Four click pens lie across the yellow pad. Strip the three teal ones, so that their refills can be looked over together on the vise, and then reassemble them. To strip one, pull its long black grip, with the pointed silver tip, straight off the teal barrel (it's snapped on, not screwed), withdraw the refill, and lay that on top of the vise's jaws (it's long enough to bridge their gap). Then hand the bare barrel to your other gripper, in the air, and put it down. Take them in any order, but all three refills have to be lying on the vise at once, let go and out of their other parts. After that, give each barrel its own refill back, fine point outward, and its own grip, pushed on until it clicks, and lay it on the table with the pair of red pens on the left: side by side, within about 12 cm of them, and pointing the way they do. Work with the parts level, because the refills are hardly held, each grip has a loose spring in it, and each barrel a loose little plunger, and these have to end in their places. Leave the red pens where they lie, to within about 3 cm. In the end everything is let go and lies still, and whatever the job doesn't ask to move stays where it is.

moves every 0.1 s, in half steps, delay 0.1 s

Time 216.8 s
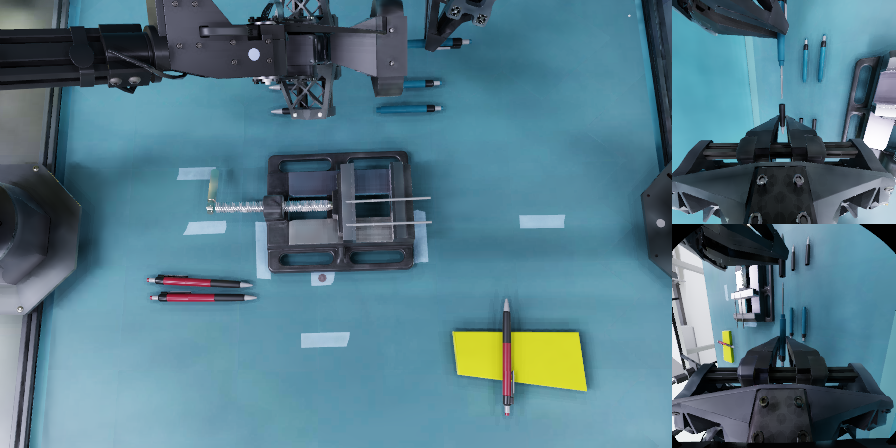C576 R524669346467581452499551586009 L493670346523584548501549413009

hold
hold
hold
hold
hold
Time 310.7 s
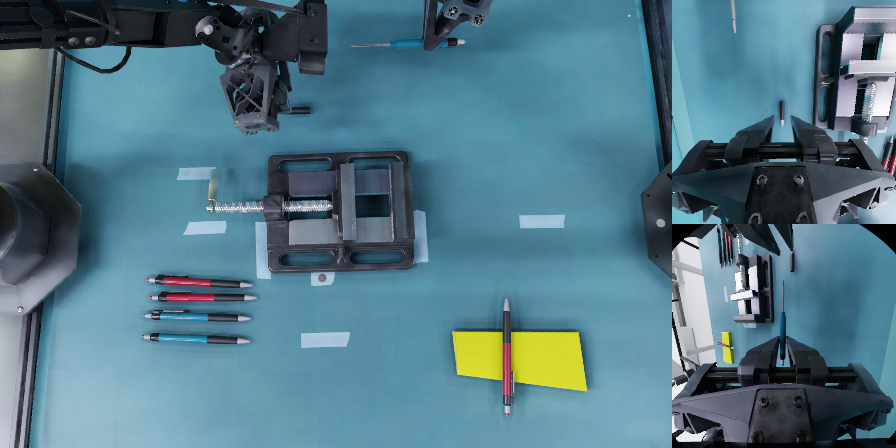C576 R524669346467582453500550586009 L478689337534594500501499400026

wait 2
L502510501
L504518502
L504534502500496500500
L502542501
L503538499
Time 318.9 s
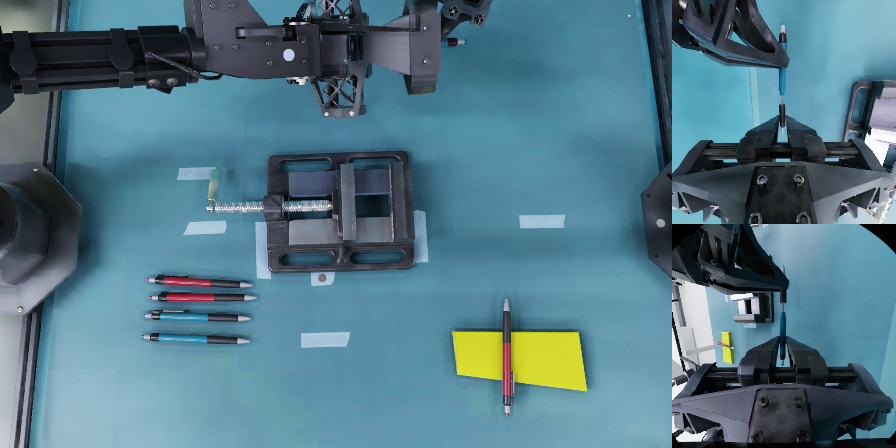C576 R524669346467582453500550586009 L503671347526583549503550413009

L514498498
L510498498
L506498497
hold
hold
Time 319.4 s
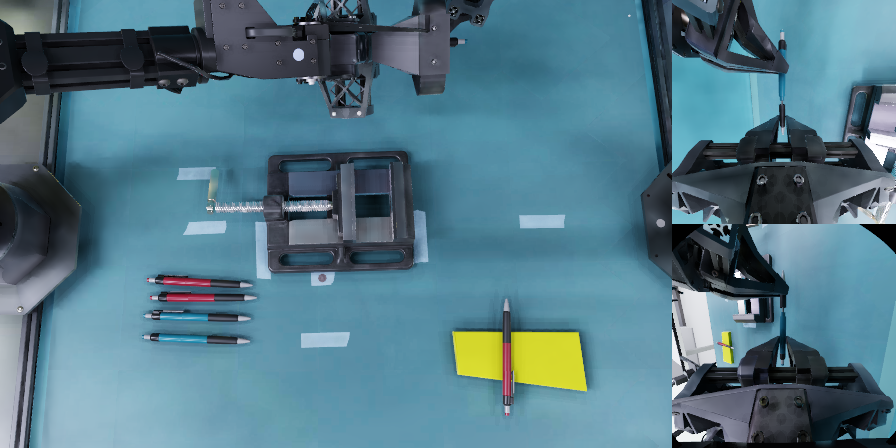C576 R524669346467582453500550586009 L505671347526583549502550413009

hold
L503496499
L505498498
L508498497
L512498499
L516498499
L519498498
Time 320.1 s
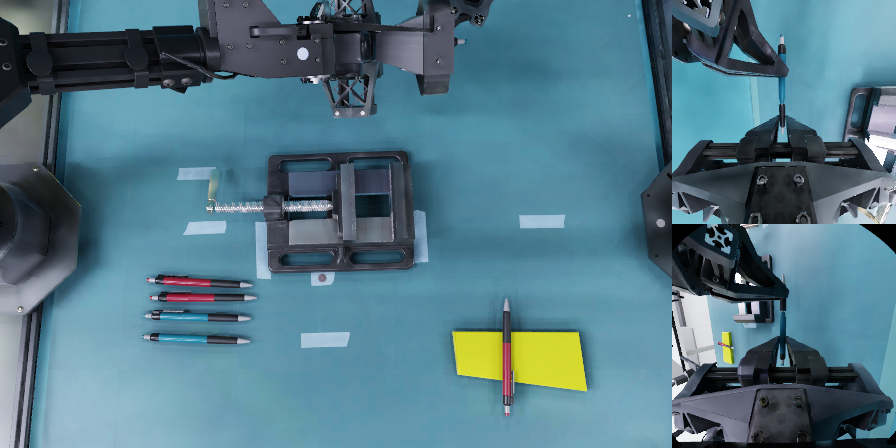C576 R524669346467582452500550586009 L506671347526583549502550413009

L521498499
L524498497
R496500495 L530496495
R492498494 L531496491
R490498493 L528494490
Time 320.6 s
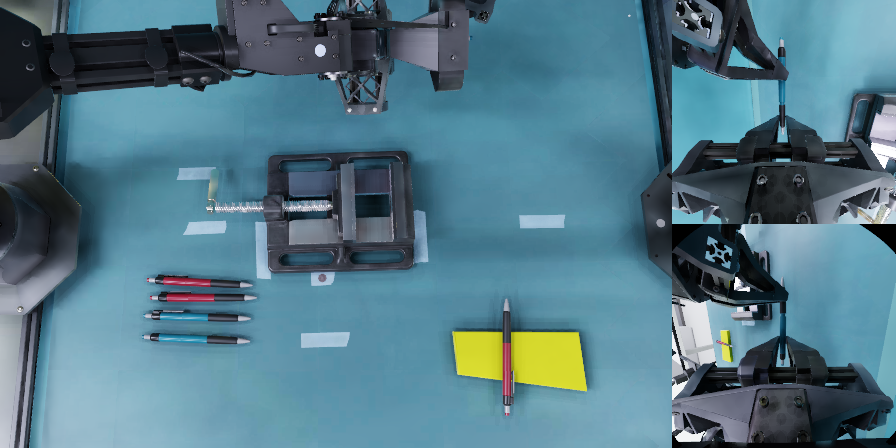C576 R525670347468582453501550587009 L509671348524584549502550413009

R488498492 L519494490
R488496489 L515494488
R486496488 L515492488
R486496488 L508492488500504496492
R488498489 L502494488
R485496490 L495494488
R488496489 L491494486
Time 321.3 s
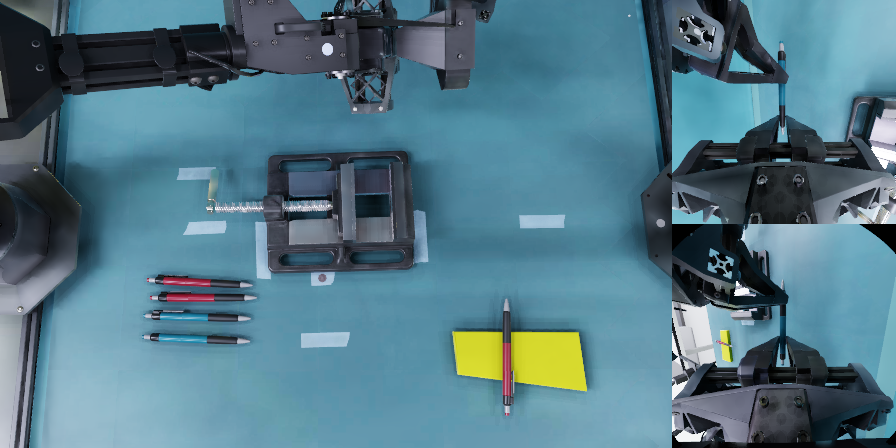C576 R526670348468582453501550587009 L510671348524584549502550414009

R487496491 L490492488
R490498493 L487494491
R494498495 L487496491
R496500495 L488496492
L493494496
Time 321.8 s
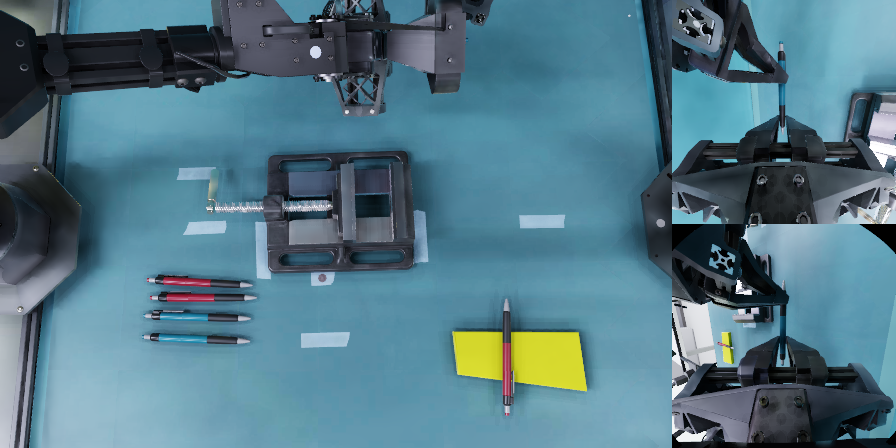C576 R524669346467581453500550586009 L508671347526583549501550413009

L493494496
L495496497
L495496497
L495496497
L495496497
R503500504 L496496498
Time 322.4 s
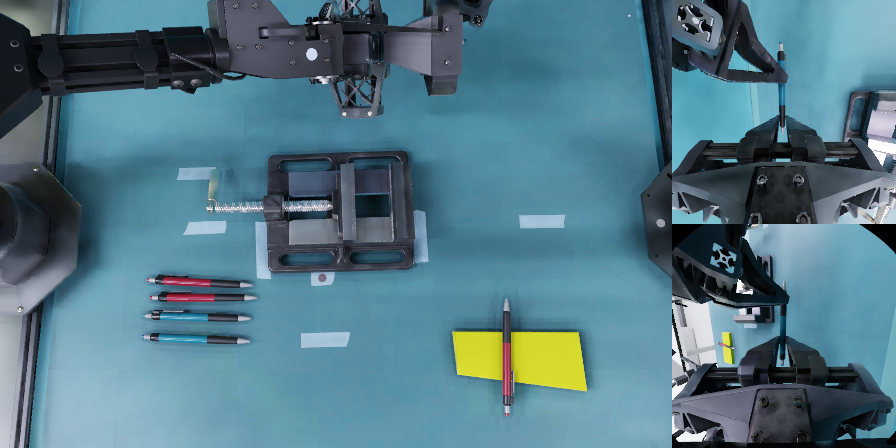C576 R523669346467581452500551586009 L507671346526583549501550413009

R504500505 L496496503
R504500505
R504500505
R504500505
R504502505
R503500504
R503500504
hold
hold
R504502505
hold
R503502504
R503500504
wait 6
R502500501500500500519
R502500501500500500519
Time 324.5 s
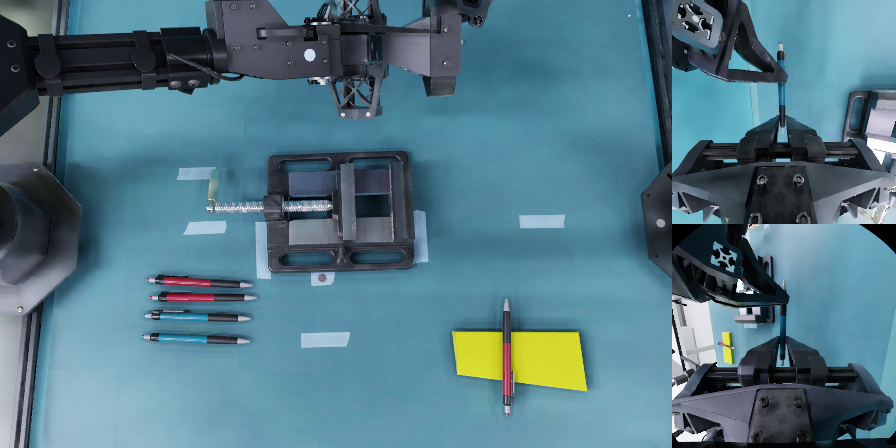C576 R523669346467581452500550586011 L507671346526583549501550413009

R502500501500500500515
R497498494
R494500490 L500506500
R492498489 L500506500
R493498492 L502504501
R497492496 L500504500
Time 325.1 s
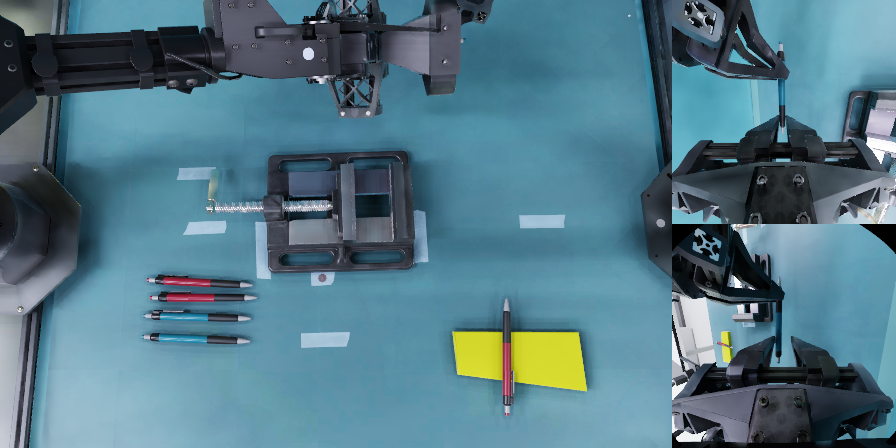C576 R524669347467582453500550586027 L507670346526583549502550413009

R504486505 L501504498
R519476515 L500504500
R535468520 L500506500
R561466525 L491504500
R580472523 L482504500
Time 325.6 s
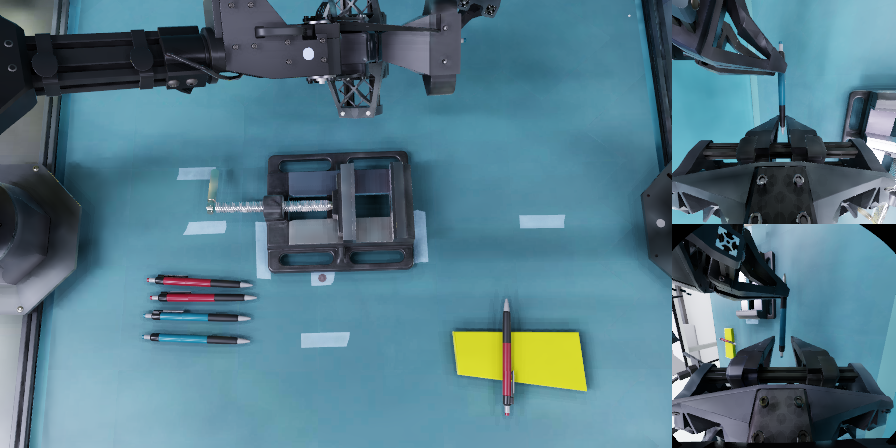C576 R528665348467581452498550586027 L507670346526583548501550413009

R588486512 L463502497500504500492
R588498505 L450492497498504499492
R570502500 L441488492496512498492
R555504499 L437492487496518498492
R533504497 L449494476496526498492
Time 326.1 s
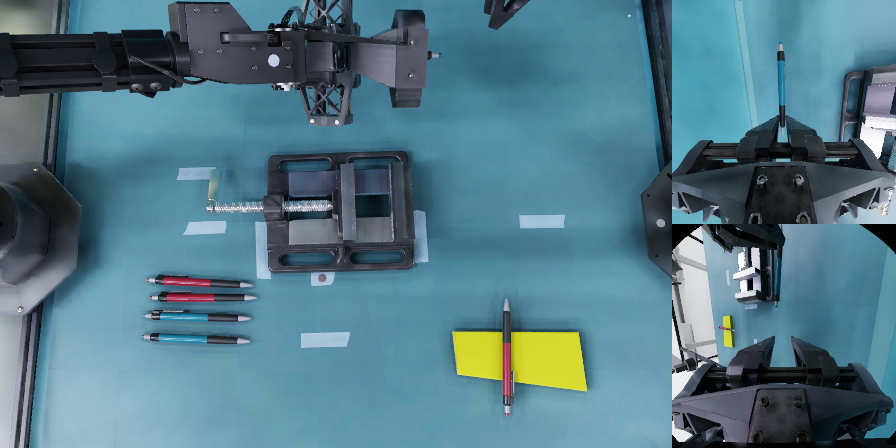C576 R544662350466582453498550587027 L497671343529584545493549413009

R520506497 L462498469494532499492
R511506497 L472498454493544501492
R508506497 L473500448490548502492
R508506497 L471502438487556503492
R505502498 L471504431487562504492
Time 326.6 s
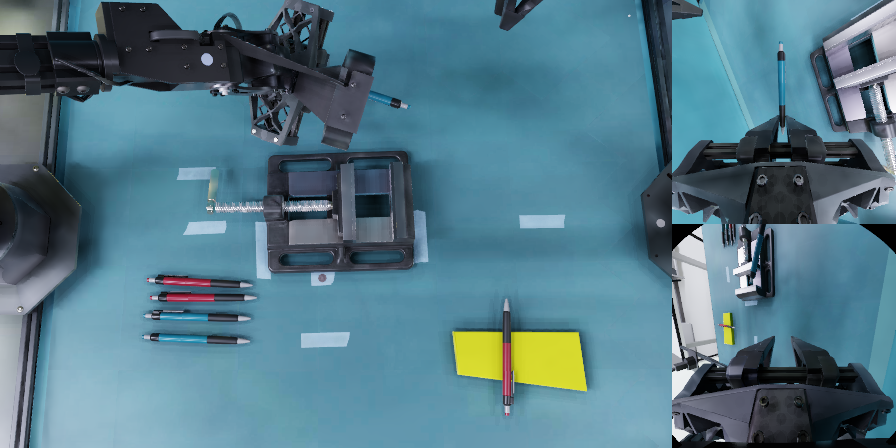C576 R545663350467581453499550587027 L490671332541587528459545421009

R504504500 L466504422486568506492
L463506415485572508492
L463506411484574510492
L463508411485574512492
L462506408487576516492
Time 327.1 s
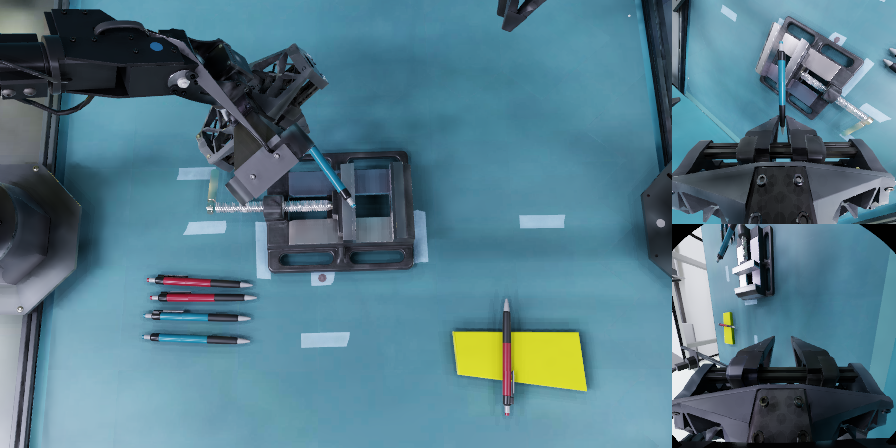C576 R546663350467581452499550586027 L483671314542591495417536458009

L461510406489578517492
L461508401492580516492
L462506399494582517492
L464504400498584517492
L467504402501584516492
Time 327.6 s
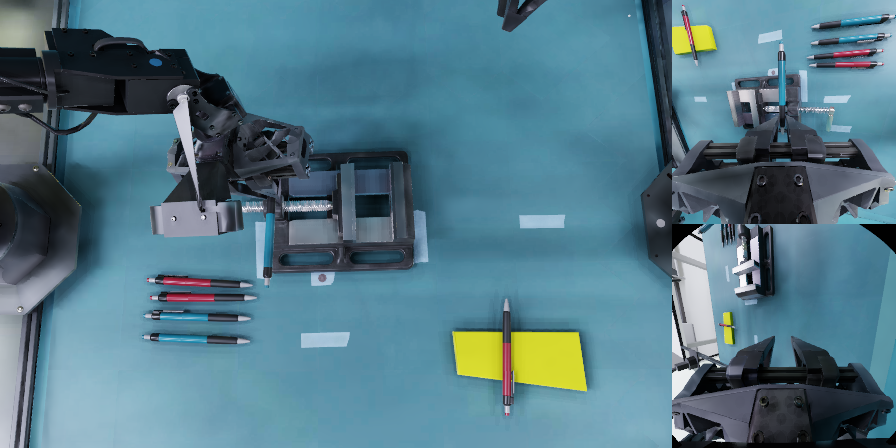C576 R546663350467581452499550586027 L474671295520594474405525516009

L466506404502584517492
L466510406504584518492
L463510406505584516492
L463510406508586515492
L465508410510584512492
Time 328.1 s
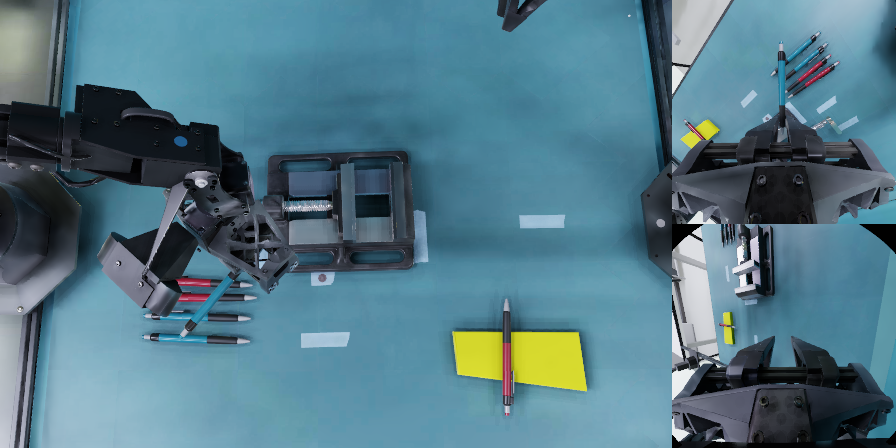C576 R546663350467581452499550586027 L466672275493597475433514573009

L467510415510580512492
L469508421511572510492
L471508431512566508492
L477516441510556507492
L479524449508550506492
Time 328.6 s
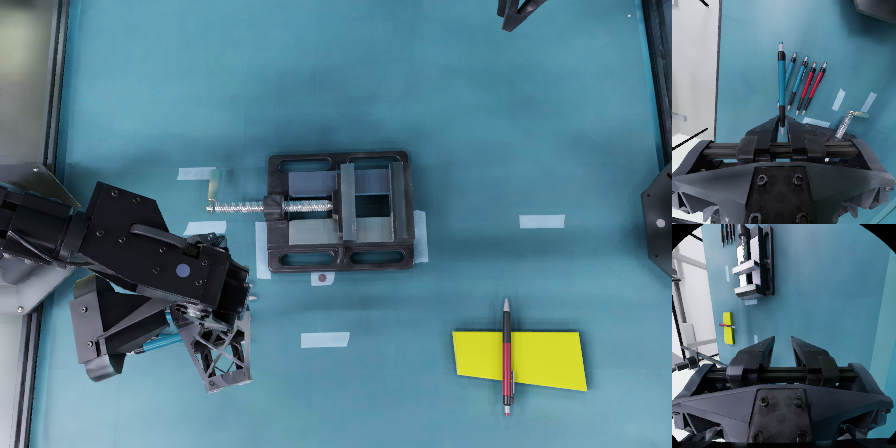C576 R546663350467581452499550586027 L460672259481598492481505598009

L481546459506540505492
L484560465506534505492
L486574475504524505492
L486578484503518506492
L486566493503510506492
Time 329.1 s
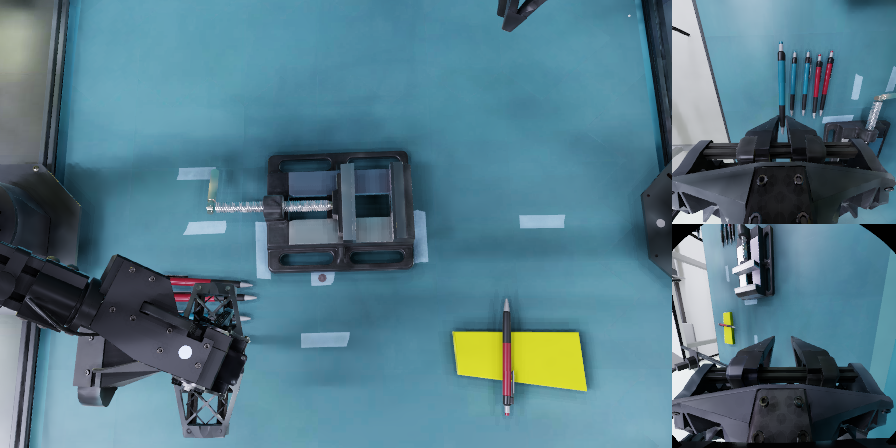C576 R546663350467581452499550586027 L459683251481598500505501600009

L488552498503504508492
L486536502503502508492
L487522500501502507492
L486516502501502507492
L486514502501502507492
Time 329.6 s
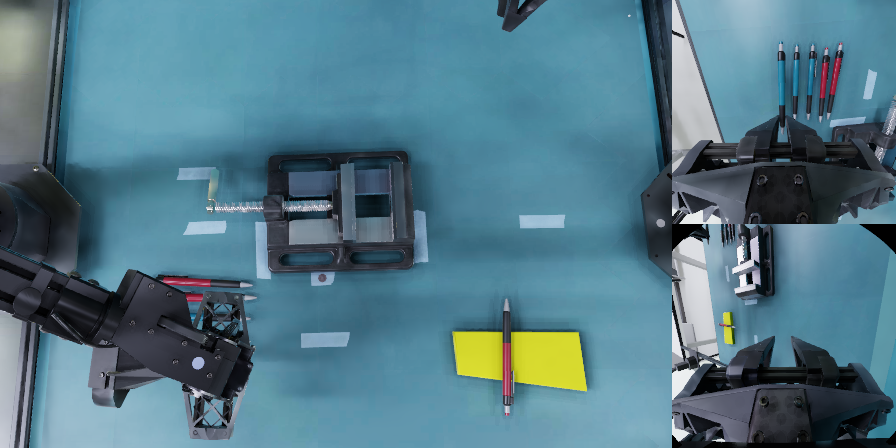C576 R546663350467581452499550586027 L459688251481598501506501600009

L486514502501502507492
L487514500501500507492
L487510500502500505492
L493506501
L496502500
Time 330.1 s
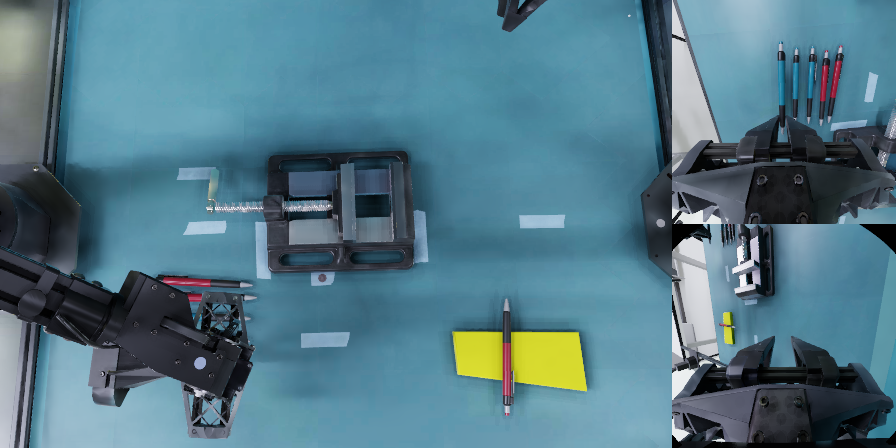C576 R546663350467581452499550586027 L458689251478598501506500600009

hold
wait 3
L500508500
L497518501
L501530498
L503536499
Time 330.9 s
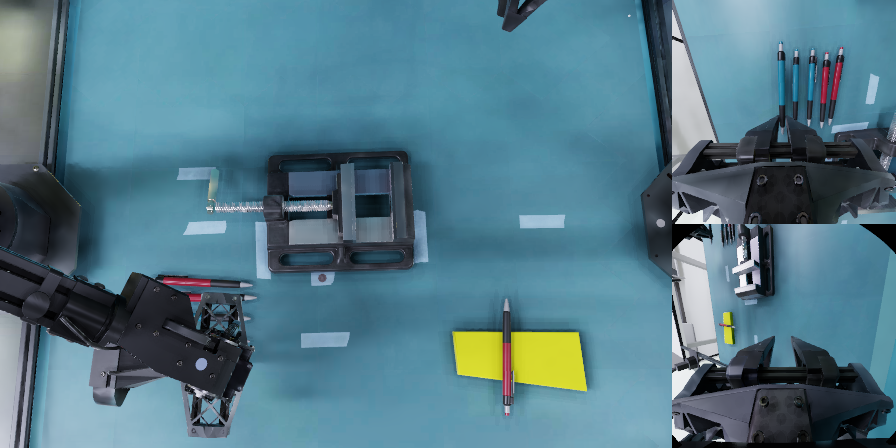C576 R546663350467581452499550586027 L457692251478597501506500600009

L503534499
L501528498
L500518500
L500508500
hold
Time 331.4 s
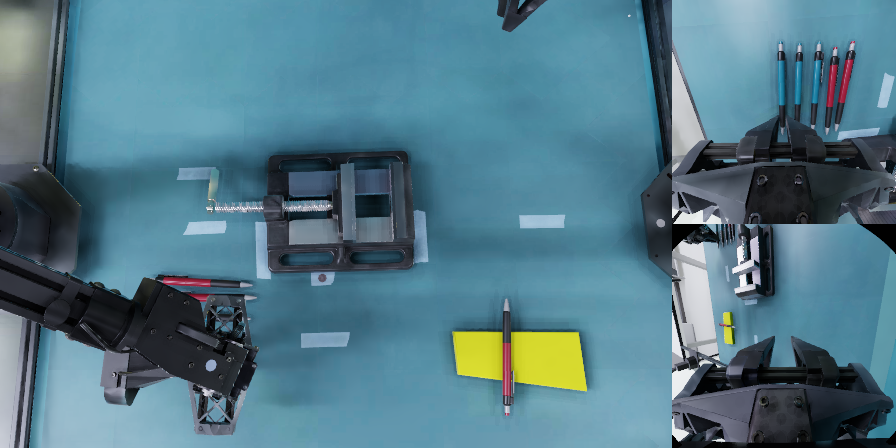C576 R546663350467581452499550586027 L457697251478597501506500600009

hold
hold
hold
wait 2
L502500501500500500514
L500502500499500502509
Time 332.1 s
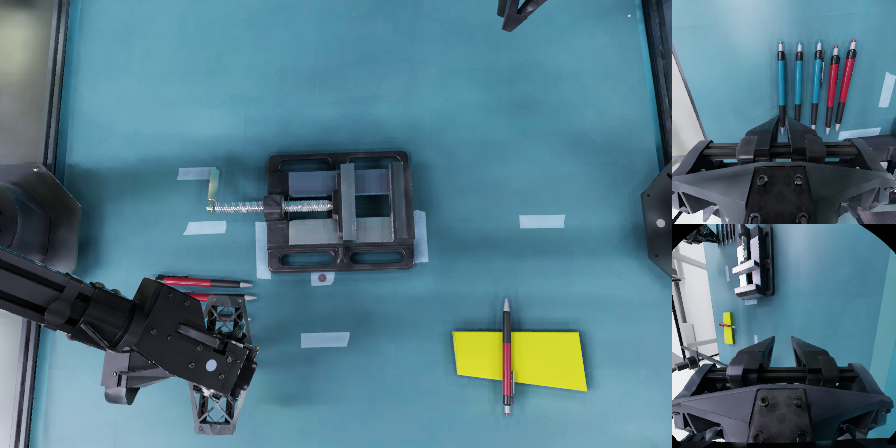C576 R546663350467581452499550586027 L457697251478598501506500600010

L500500500500500500506
hold
hold
hold
L502490501
L500482500
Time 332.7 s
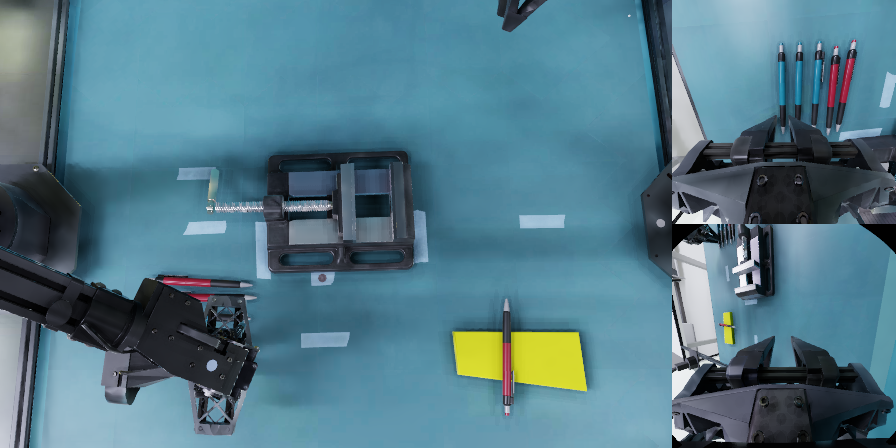C576 R546663350467581452499550586027 L457697251477597501507500600018

L503458499
L505436498
L509422496
L512418495
L512418495
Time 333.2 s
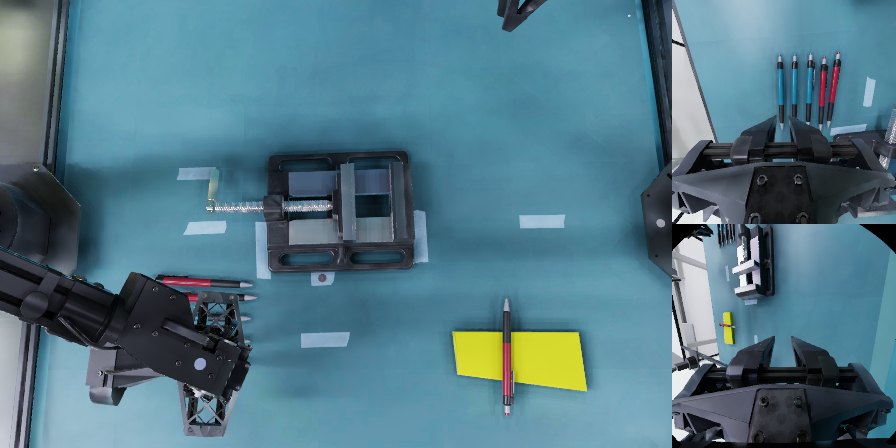C576 R546663350467581452499550586027 L456687252476597502507499600018

L512420495
L509434496
L509450496
L512468495
L509480496
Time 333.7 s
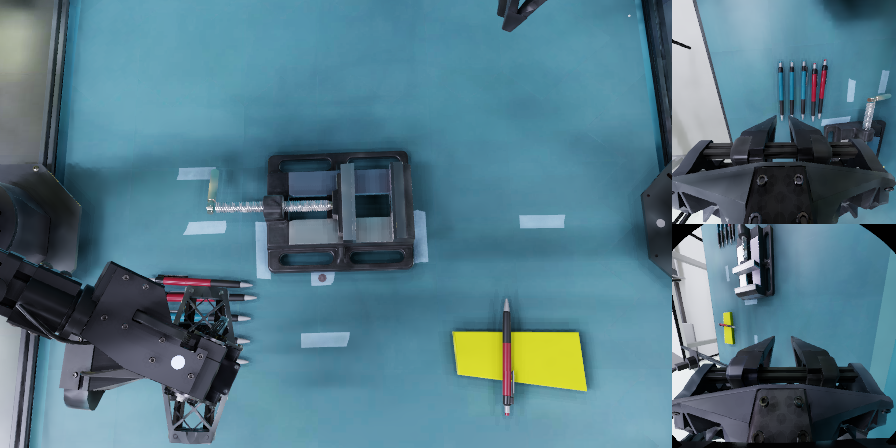C576 R546663350467581452499550586027 L456677252476597502507499600018

L510486494
L512486495
L509486496
L509486496
L508490497
L504494497
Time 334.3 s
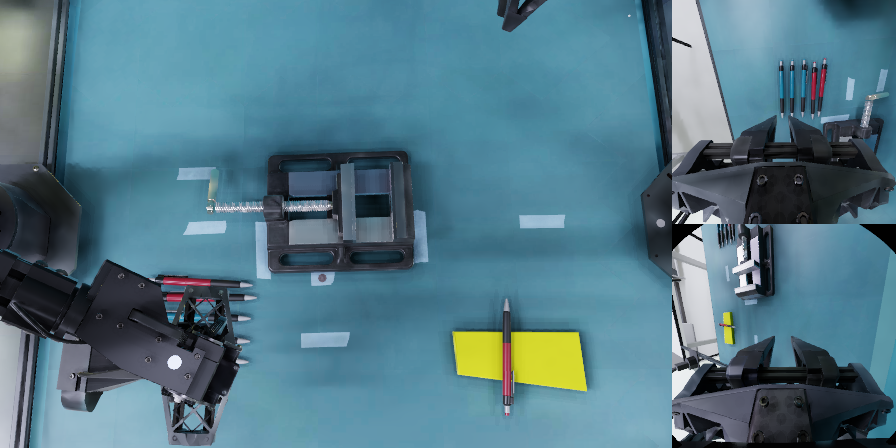C576 R546663350467581452499550586027 L457675251477597502506500600018

L504496497
hold
hold
hold
hold
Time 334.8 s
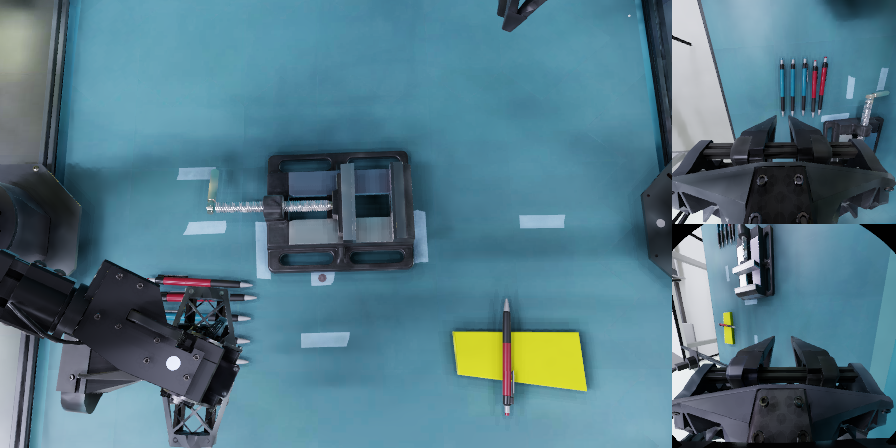C576 R546663350467581452499550586027 L457675251478597501506500600018

hold
hold
hold
hold
hold
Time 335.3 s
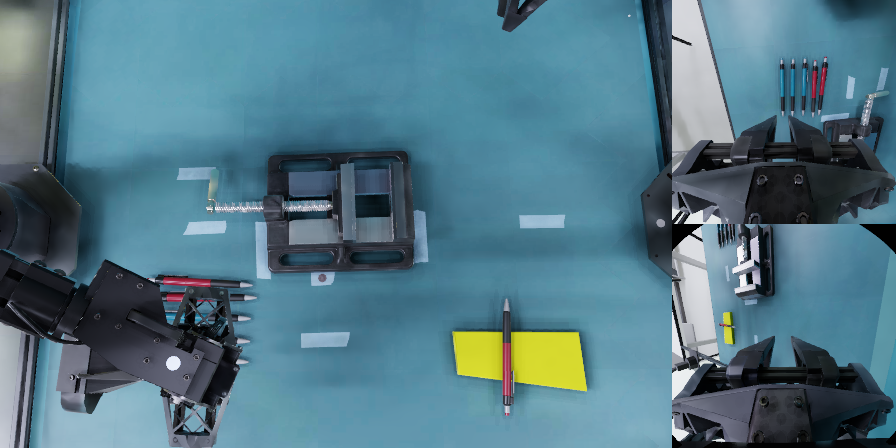C576 R546663350467581452499550586027 L457675251478597501506500600018

hold
hold
hold
hold
hold
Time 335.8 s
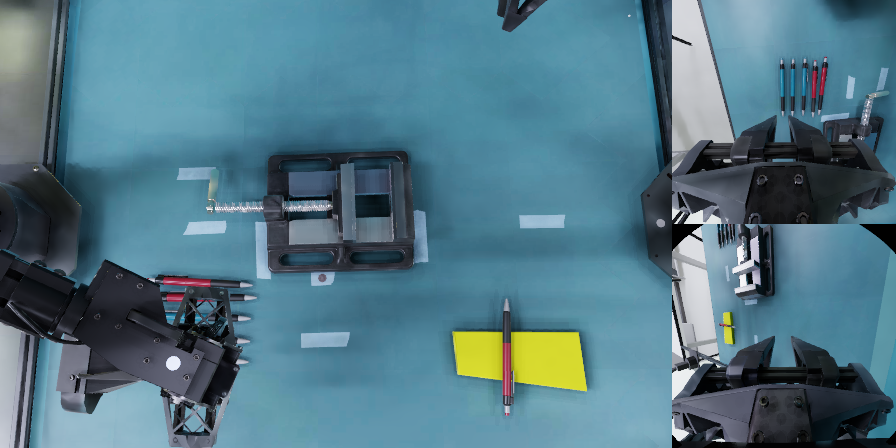C576 R546663350467581452499550586027 L457675251478598501506500600018

done
